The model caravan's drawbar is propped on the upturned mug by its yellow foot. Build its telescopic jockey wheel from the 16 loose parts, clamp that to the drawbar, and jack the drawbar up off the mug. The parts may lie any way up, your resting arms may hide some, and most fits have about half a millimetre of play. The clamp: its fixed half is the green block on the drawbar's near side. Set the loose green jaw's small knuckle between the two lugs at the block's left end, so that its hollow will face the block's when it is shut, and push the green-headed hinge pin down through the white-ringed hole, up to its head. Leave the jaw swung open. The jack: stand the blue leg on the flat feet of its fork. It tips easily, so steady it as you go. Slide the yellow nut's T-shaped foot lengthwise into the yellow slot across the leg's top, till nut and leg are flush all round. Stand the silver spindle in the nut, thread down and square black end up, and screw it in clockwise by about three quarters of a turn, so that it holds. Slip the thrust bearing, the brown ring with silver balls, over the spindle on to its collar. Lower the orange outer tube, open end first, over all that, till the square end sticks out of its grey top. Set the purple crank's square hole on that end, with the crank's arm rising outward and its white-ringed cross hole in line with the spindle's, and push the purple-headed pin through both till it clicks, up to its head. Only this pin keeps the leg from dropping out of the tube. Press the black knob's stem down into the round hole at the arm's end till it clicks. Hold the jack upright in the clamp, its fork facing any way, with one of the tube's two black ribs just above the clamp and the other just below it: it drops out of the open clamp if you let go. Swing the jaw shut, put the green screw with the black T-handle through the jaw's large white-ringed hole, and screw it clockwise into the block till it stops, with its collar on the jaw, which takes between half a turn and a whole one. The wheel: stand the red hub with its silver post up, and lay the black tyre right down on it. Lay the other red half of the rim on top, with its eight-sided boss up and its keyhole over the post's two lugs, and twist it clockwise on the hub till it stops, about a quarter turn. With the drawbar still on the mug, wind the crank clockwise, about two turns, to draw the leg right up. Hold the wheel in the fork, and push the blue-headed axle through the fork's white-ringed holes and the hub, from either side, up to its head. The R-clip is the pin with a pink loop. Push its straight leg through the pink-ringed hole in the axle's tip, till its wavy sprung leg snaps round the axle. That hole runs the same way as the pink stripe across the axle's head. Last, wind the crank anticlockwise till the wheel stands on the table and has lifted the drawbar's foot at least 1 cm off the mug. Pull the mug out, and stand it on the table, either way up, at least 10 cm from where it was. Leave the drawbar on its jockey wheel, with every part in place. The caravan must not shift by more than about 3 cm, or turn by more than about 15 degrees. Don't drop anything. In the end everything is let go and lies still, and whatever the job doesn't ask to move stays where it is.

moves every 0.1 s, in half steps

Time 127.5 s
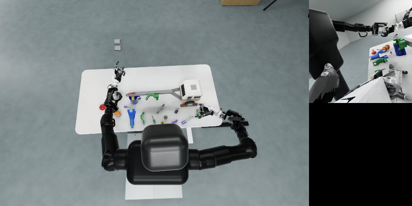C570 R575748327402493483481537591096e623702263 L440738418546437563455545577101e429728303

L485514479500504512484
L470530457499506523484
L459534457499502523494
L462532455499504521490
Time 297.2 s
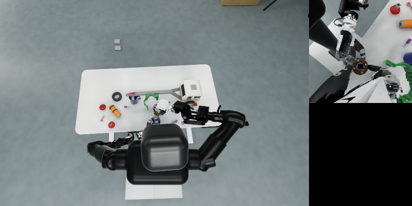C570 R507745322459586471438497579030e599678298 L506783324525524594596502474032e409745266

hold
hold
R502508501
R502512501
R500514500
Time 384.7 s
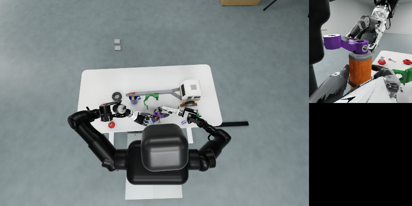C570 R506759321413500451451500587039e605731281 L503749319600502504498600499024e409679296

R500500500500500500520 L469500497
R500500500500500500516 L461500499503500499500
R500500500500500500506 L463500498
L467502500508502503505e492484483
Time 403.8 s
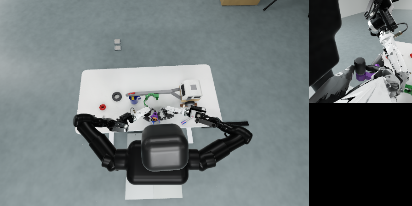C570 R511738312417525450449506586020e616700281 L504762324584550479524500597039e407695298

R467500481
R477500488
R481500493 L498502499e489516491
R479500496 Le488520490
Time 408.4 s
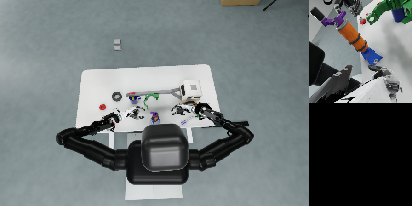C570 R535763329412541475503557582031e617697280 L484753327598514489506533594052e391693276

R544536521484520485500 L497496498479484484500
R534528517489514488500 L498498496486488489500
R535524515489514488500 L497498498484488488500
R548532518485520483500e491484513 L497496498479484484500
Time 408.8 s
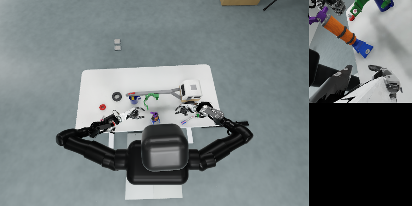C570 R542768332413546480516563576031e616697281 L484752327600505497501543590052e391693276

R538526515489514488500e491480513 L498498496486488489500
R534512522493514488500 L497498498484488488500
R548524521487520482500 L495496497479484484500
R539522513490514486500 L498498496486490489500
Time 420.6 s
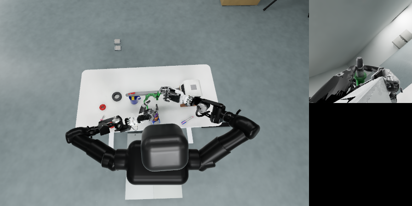C570 R511696343410458510477566572013e602662284 L501705327545463581588508454037e394708281

R500486500502500504491 L502504504
R498486499502500504491 L505502503
R498486499502500504491 L504500505
R498486499502500504491 L502500504
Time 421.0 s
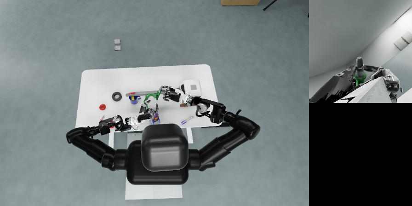C570 R511694343411456509476564573013e602662284 L501706328545464581589508454037e394710281

R498488499502500504491 L503498502e500514496
R498492499 Le500514496
L500504500
Re507508500 L500504500
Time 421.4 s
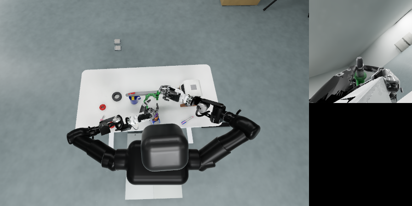C570 R511692343411455509475563573013e602662283 L501705329545464581589507454037e394712280

Re507508500
R506506502
R504504500
hold
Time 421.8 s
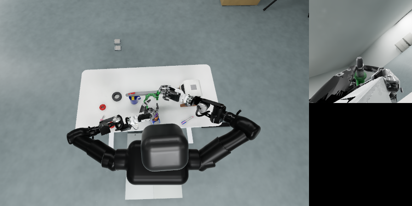C570 R511692343411454509475563574013e603663283 L501705329545464581589508454037e394712280

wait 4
L506496509502498501500
L510490518503498502500
L513484520505500503500
L514484523
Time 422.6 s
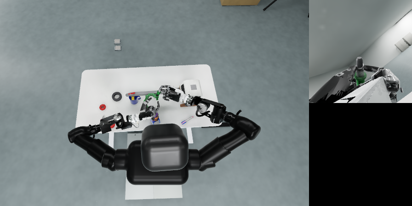C570 R511692343411454509475563573013e603663283 L503704331545463581589510455037e396712282

L514484523
L513486520e511518512
L508492510e507518504
L506498509
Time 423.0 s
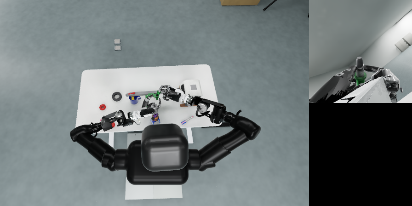C570 R511692343411454509475563573013e603663283 L505702335546463581589511455037e398714285

L507496512
L508492514
L506494509
L506494506
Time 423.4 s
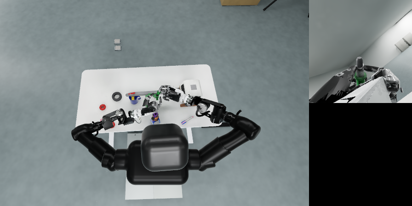C570 R511692343411454509475563573013e603663283 L506701338546463581589511455037e399714286

L505494508
L506494509e508514503
L506494509e508516503
L504498505500498500465
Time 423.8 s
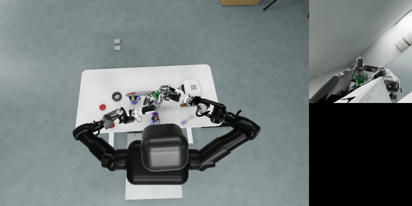C570 R511692343411454509475563573013e603663283 L507700339546463581589511455037e400716287

L501500503500498500465
L500498500500500500487
L500498500500500500487
L500498500500500500487
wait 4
R500500500500500500522
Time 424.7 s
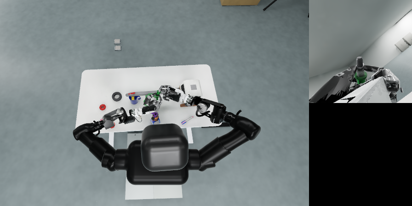C570 R511692343411454509475563573012e603663283 L507700339545463581589511455018e400716287

R500500500500500500522
R498500499500500500514
R500500500500500500505
hold
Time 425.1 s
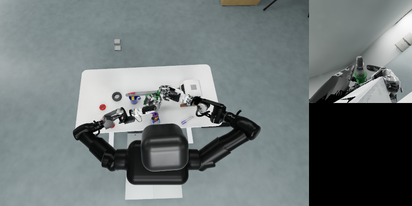C570 R511692343411454509475563573024e603663283 L507700339545463581589511455018e400716287

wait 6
R515510498
R533518497
R542522498
R540524497
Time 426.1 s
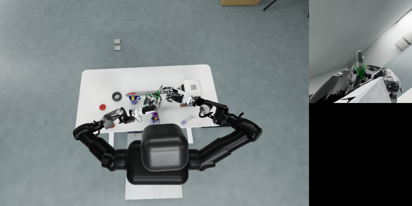C570 R517696342411455508474563573024e606665281 L507700339545463581589511455018e400716286

R526534493510496492507 L482514505490500496490
R512542489521490482507 L463528510483498494490
R502546485524488477509 L453540515478496493490
R496548481524488477507 L451542514477496492490e481516459
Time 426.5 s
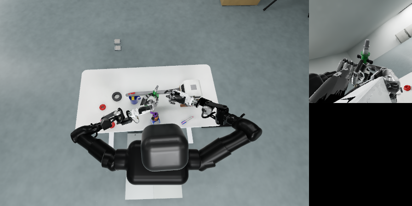C570 R519705338406467495476555580031e607667282 L501705341543470585589502455018e397716282

R496548481524488477509 L452542512478496493490e482520458
R497548482524488477507 L452546512475496494490
R497548482524488477509 L455548511475496494490
R497548482523488479507 L456548510478496493490
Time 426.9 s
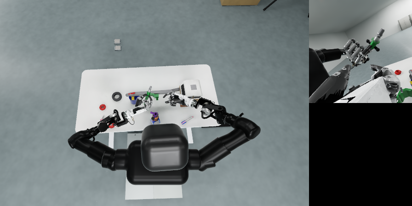C570 R518715334403485482477543587038e606668284 L492713343540482590590490458018e394718275

R497548482523486479509 L458552506478496493490e493522460
R499548483526486478507 L459556505475496494490e495530456
R499548483526486478509e502514508 L463564502474496493490
R500548481525484480507e504516509 L467566500475496491490
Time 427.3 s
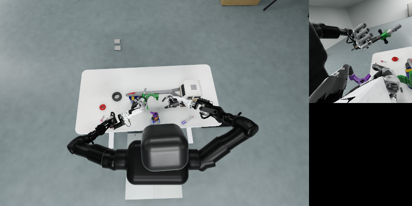C570 R518725330405506470473530591045e606669286 L484723344537494593590479462018e393722268

R504554483523486482509 L471566498477494492490
R500552486523486482508 L474568496478494493490e507538459
R494552484523484482506 L477568492478496493490e512544455
R488550485525482483500 L479574489476496489490
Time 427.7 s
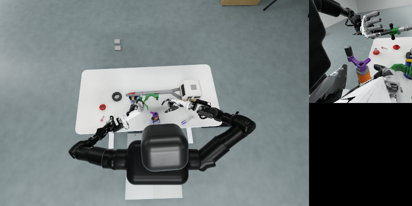C570 R518736327411525462466517592051e604671289 L479735343534506594590469469018e394727261

R483552486525482483500 L481574488478496490490
R478554486525482483500e486520526 L483570486478494490490
R477550488522482483500e486522526 L484564485479496492490e517536459
R480546490516486486500 L487554487484498492490e521538456
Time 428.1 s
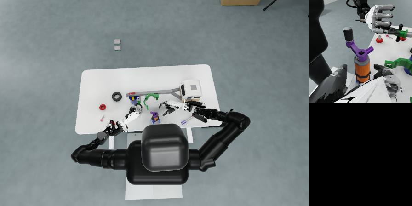C570 R515746325420542458456505590051e601674294 L475748341533517593589460476018e395732256

R481536493514488490500 L488548490485496493490
R487520494509492494500 L495528492492498497490
R489512495 L495520492495498497490
R487510494503498499500 L495522492493498496490e519526470
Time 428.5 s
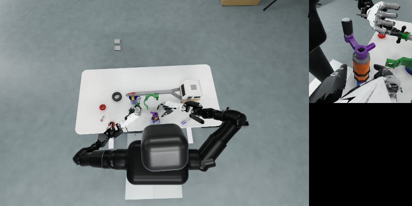C570 R513750324423548457452502588051e598675297 L474753339532521592588457480018e397735252

R487510491 L495524492492498497490e522530466
R488508492501498498500 L496522495493498496490
R490508494 L499518494
R490506494 L498514496497498498490
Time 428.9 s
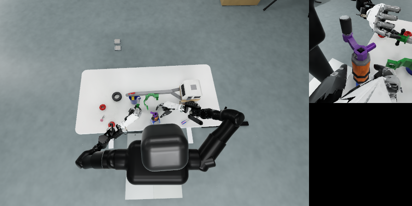C570 R511752324424549457452502588051e597676298 L473756339531524592588455482018e400738248

R491506492503498499500 L497514493e513514480
R493506493 L497516493494500498490e516516479
R493504496 L498514496495500497490
R495502497 L499508497
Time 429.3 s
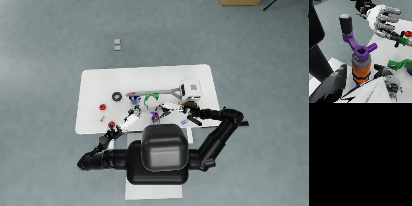C570 R510753323425550457451501587051e596677299 L472759338531526591587454483018e402740246

hold
hold
hold
R492506495
R487510494
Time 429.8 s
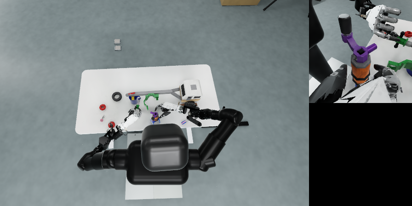C570 R509753323425550458451500587051e596677300 L472759338531526591587454483018e402740246

R487510491
R490510494
R492508495
R492506495
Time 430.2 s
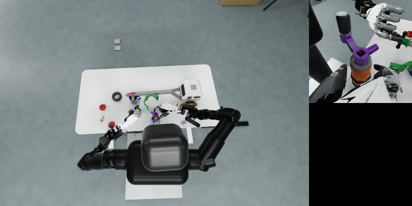C570 R507755322425550457451500587051e594678301 L472759338531526591587453483018e402741246

R489506495
R490506494
R494504494500500500488
R498502496500500500488
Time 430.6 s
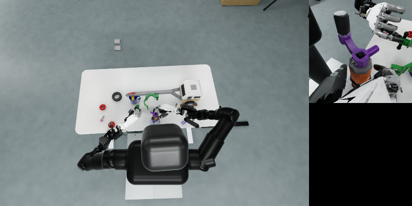C570 R506756321425550457451500587048e593679302 L472759338531526591587453483018e402741246

R500500500500500500494
hold
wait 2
R500500500500500500493
R500500500500500500493
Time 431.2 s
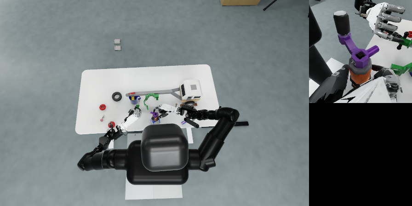C570 R505756321425550457451500587040e593679302 L472759338531526591587453483018e402741246

hold
hold
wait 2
R500500500500500500464
R500500500500500500464
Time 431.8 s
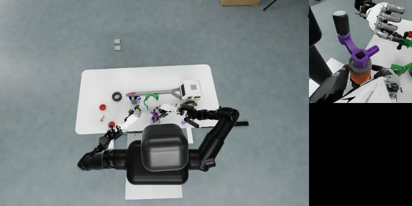C570 R505756321425550457451500587040e593679302 L472759338531526591587453483018e402741246

R500500500500500500464
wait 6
R500494500
R500490500
R498484506500502500490
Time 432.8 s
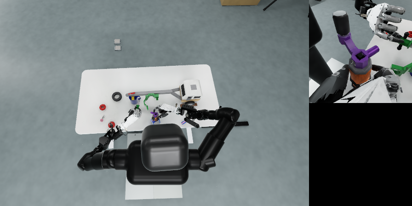C570 R506756321425550457451501587039e593678302 L472759338531526591587453483018e402741246

R495478511500506500490
R492476523502512501490
R488480533502516501490
R486486544502522501490
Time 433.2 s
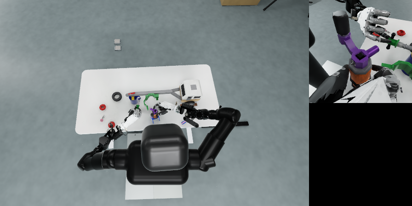C570 R504752326421550466461501592039e593677301 L472759338531526591587453483018e402741246

R483492549502526501490
R482496548500526500490
R484500540500522500490
R488502530502516501490
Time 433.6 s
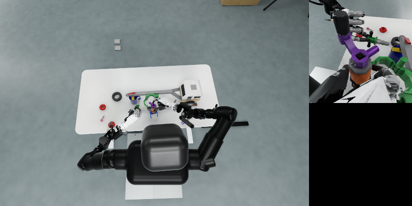C570 R501752335416550480478501597039e590678303 L472759338531526591587453483018e402741246

R490502527500514500490e496518510
R489500524500514500490e498518506
R494502520500512500490
R495502516499508502490
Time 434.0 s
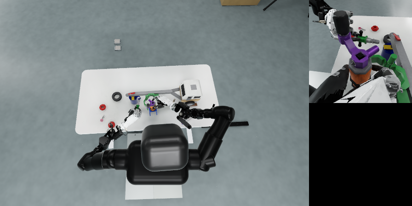C570 R499752339415551487486501599039e589680305 L472759338531526591587453483018e402741246

R493498515502506501490
R496498514502506501490
R494498513502506501490
R496498514502506501490
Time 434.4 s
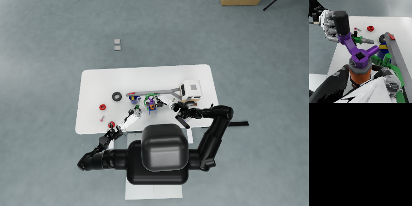C570 R498752342414550492491501600039e588681306 L472759338531526591587453483018e402741246

R495498511500506500490
R496496507e504512500
R495496504e507510500
hold
